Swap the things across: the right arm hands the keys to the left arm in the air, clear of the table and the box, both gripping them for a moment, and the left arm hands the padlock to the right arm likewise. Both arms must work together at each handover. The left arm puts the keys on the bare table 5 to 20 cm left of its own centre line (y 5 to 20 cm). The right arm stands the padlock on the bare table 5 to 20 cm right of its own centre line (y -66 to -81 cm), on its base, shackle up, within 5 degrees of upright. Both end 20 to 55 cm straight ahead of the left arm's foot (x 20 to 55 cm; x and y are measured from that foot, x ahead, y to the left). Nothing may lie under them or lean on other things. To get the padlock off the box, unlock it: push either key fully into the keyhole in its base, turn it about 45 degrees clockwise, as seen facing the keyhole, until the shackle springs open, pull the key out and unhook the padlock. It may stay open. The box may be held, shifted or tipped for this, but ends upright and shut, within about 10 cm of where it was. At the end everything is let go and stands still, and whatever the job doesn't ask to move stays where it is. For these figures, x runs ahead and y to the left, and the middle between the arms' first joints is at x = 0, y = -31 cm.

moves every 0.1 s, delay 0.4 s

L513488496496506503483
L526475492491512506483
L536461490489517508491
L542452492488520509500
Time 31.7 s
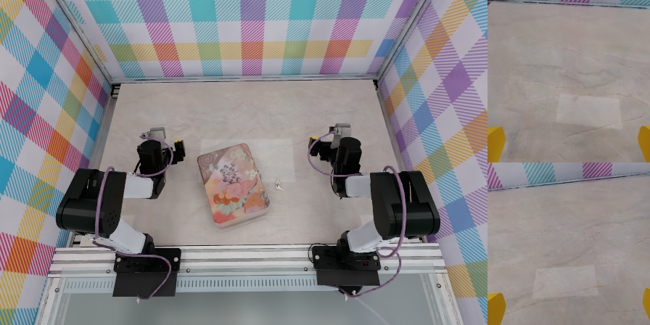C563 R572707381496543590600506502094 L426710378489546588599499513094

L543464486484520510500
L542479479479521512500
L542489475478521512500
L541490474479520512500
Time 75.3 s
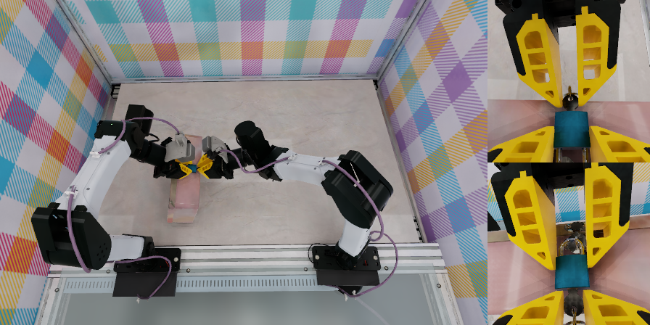C563 R465682339405528486489514598013 L459680338567574503506499400024

R498497496481491501490 L503500497
R499497496481491501490 L504500497
R499497496481491501490 L504500497
R499497496481492501490 L504500497
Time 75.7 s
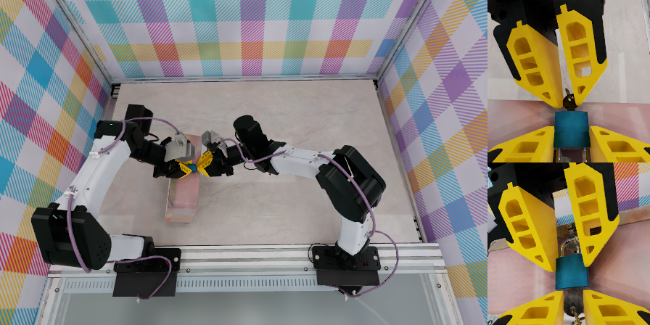C563 R464682339406525475483531594013 L459680339567574504506500400024

R499497496481492501490 L504499497
R499496496482492501490 L504499498
R500494497482491502490 L505497499
R500494497483491502490 L505497499500502497490
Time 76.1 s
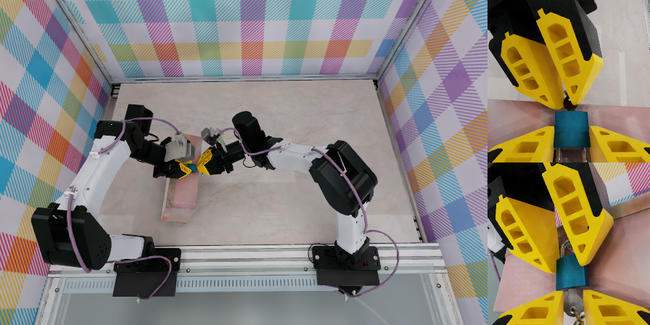C563 R464683340409520465478549584013 L459681338566575504506500400024

R500494498483491502490 L505497499500502497490
R500494498489494502490 L505497499500502498490
R500493498494496502490 L505497499
R500493497499498502490 L504497499
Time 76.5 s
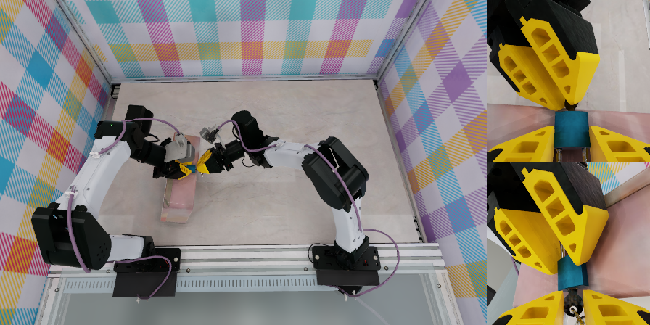C563 R464683339411512456474566571013 L459681338566575504506499400024

R499493498501499503490 L503497500
R498493498503499503490 L503497500
R498493499503500504490 L503497500
R498494499504500504490 L503497500
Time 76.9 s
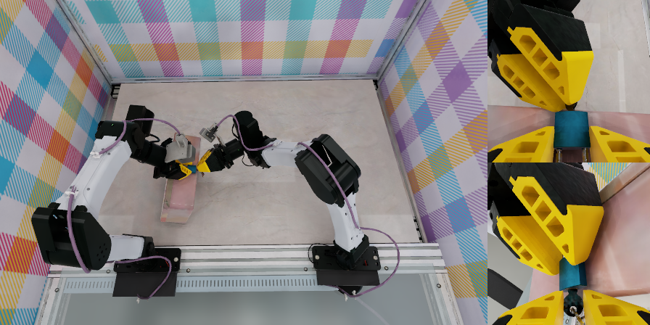C563 R464683339414506449470575559013 L459681338566575503506499400024

R498494499504500504490 L503497500
R499494498505500504490 L503497500
R499494498505500504490 L503497500
R499494498505500504490 L503497500
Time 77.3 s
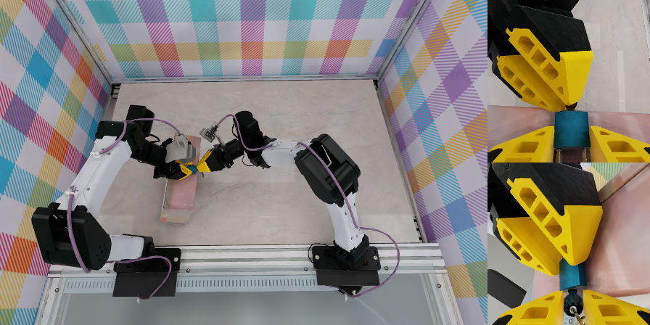C563 R464683339415506448471577557013 L459681338566575503506499400024

R499494498504500504490 L503497500
R499494498504500504490 L503497500
R499494498512502504490 L503497500
R499494498520505504490 L503497500
R499494498526508504490 L503497500
R500493498528511503490 L502497501
R499493498530512502490 L502497501
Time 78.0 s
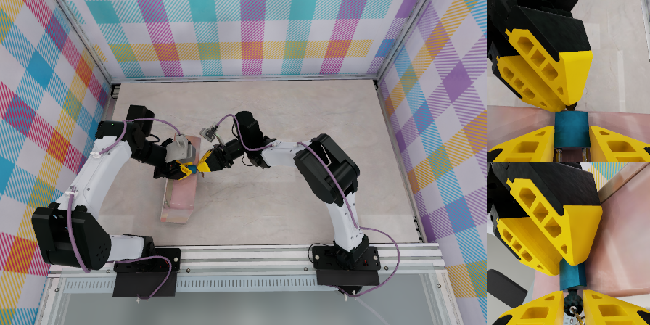C563 R464683339415505448470576557013 L459681338566575503506499400024

R499493498532513502490 L502497501
R500494498533512503490 L502497501
R500494498534512503490 L502497501
R500494498535511503490 L502497501
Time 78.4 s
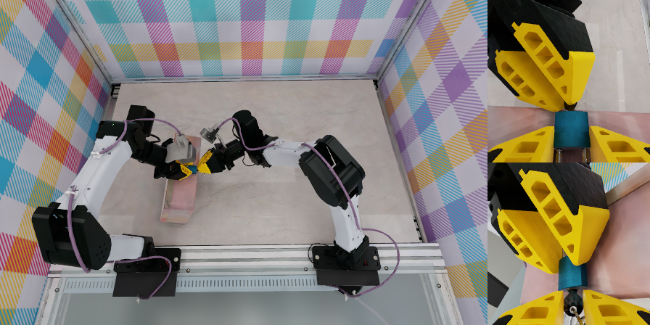C563 R465683339413511453471565570013 L459681338566575503505499400024

R500494498534511503490 L502497501
R501494498534511503490 L502496501
R501494498534511503490 L501496501
R502494498532509503490 L501496501
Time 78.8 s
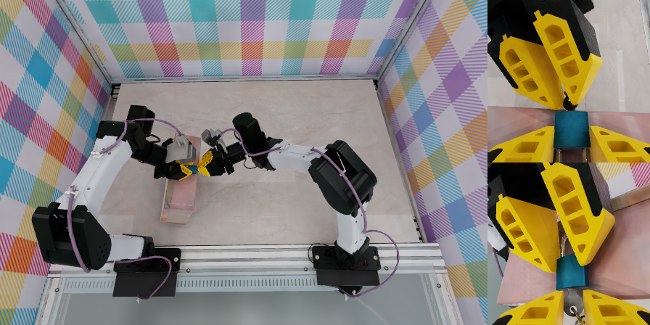C563 R465683339408521466478546586013 L460681338566575502505499400024

R502494499529508503490 L501496501
R506495499522505503490 L501496501
R510497499516503503490 L501496501
R519500499512502503490 L501496501
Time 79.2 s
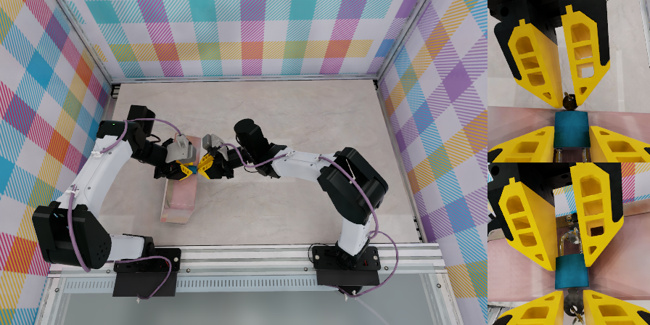C563 R465683338406527482487522597013 L460682338566575502505498400024

R528505500509501502490 L500497501
R540511501506501501490 L499498501
R550518501503501499490 L496499503
R550520502 L494501503502498503490
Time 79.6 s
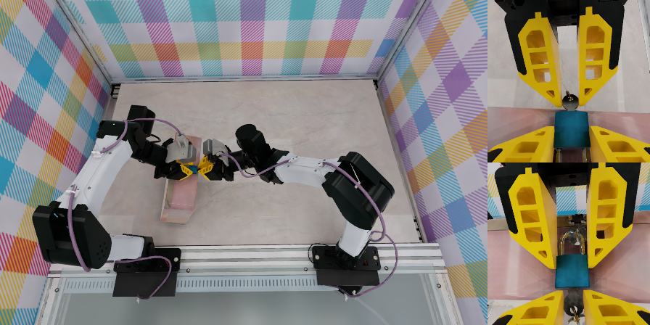C563 R465683338404528490491506599013 L460681338567574502504498400024

R550515502 L493503502501498504490
R548503500505498502490 L492504502501498504490
R551499499505497504490 L493504501501498504490
R540497496505496503490 L494504501501498504490
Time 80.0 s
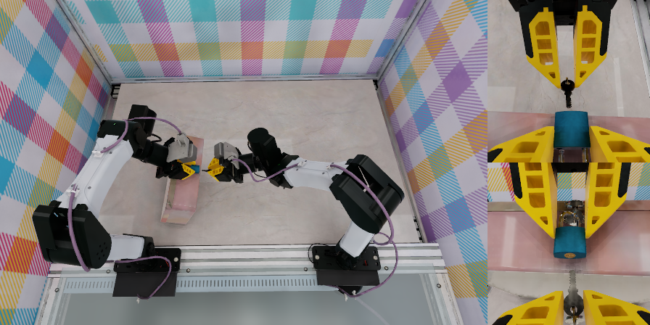C563 R474687339404528494494502600013 L462680337570571501503498400024

R539498499504497503490 L502507501500499509490
R541498500504498503490 L511509500500499514490
R550500504503500503490 L519510501501499517490
R540499500502499502490 L515508502500497514490
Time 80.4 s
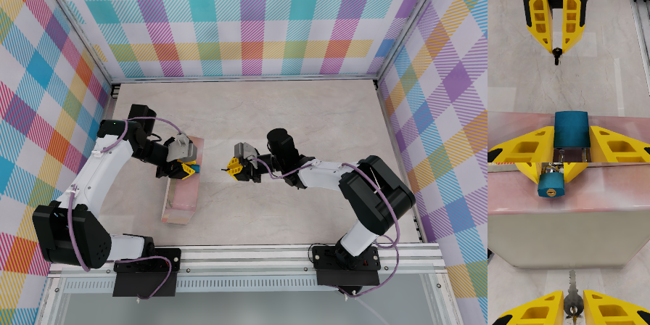C563 R487692343404529497498502600013 L462679337570571501503499400024

R538499499502498502490 L513510506501495515490
R540499498501498502490 L514511508501494516490
R547499502501499503490 L519514509501495518490
R539498499501499503490 L515512510501495515490
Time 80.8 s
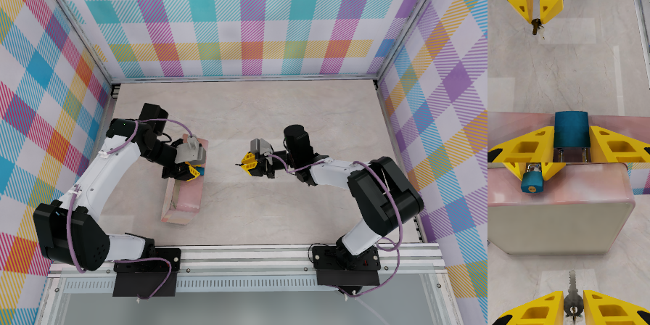C563 R498692348404528501501500600013 L466681336562578499499499400024

R537498497501498503490 L514514512502494515490
R538497498501498503490 L514516512503494516490
R544496503501499503490 L519519512503495519490
R535494502502499504490 L514516512503495515490
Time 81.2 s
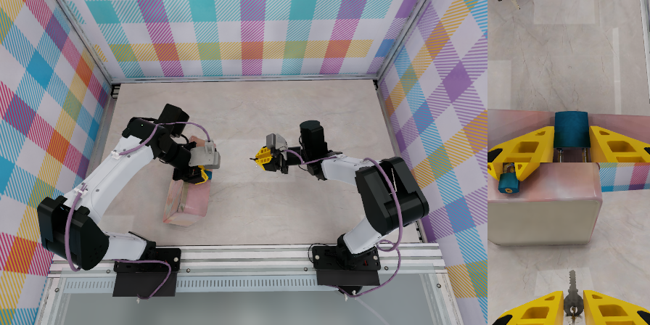C563 R509693353404528505505500600013 L472684334551586497499497400024

R534497499501498504490 L512518512503495516490
R535502498498498504490 L511519511503495517490
R543503503497500504490 L514523510503496520490
R534502499497500505490 L510520508502496517490
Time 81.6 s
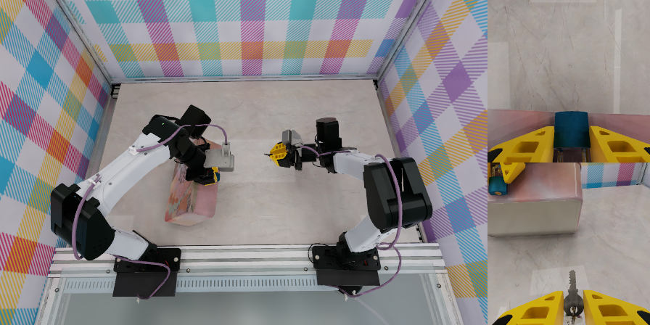C563 R521694358404528509509498600013 L478687335538592497500497400024

R533502494497499506490 L506521507503496518490
R533501494496499506490 L504523507503495519490
R541499500496501507490 L507526505502496522490
R533497496496501507490 L504523504502497519490
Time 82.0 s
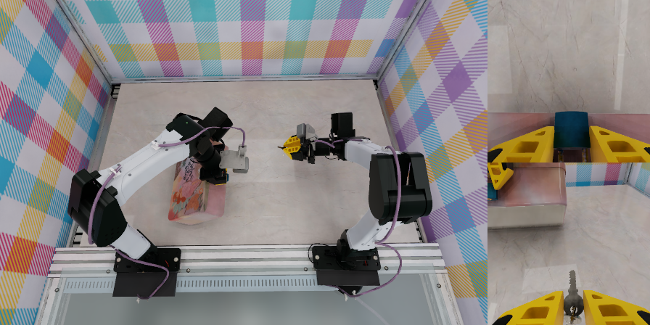C563 R532694364405528513512495599013 L484691336527596498500498400024

R517495486496500508490 L504528504502497523490
R503493481496499508490 L505533503502497527490
R499491483496499508490 L507541502502497532490
R500491486496500508490 L505545500502497533490
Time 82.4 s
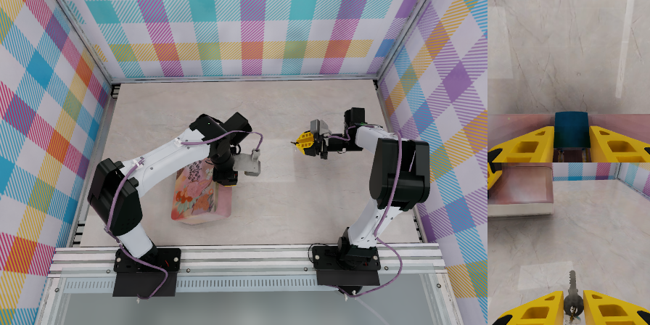C563 R543696370406529515514494599013 L490696337515599498501498400024

R500491487495501508490 L495532499503497527490
R500491488495501508490 L489526500503497526490
R500493489495501507490 L485521500503498524490
R500495490496501505490 L486520500503499523490
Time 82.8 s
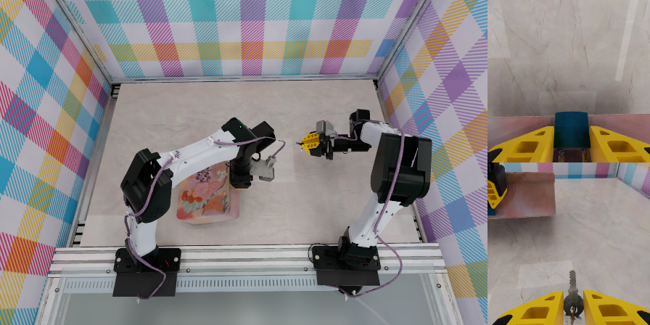C563 R546697369405529514513493599013 L497705338497600498501498400024

R501497493497501503490 L485522498502499522490
R502497497 L483519497502500522490
R501497499 L483517498501500521490
R501497500 L482512498502501518490
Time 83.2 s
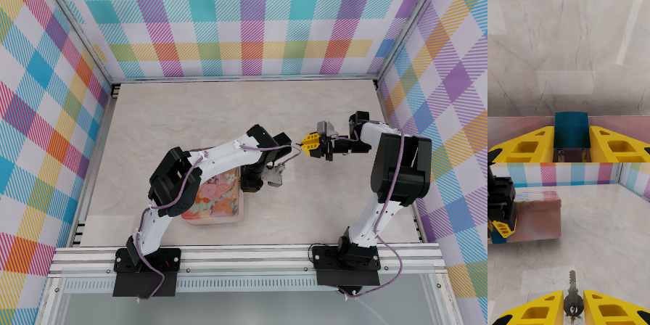C563 R545695367404525513512496599013 L501713338482598498504498400024

R500498501 L481511498502501518490
R500498501 L481510498502501518490
L482512498501501518490
L482514497501501519490
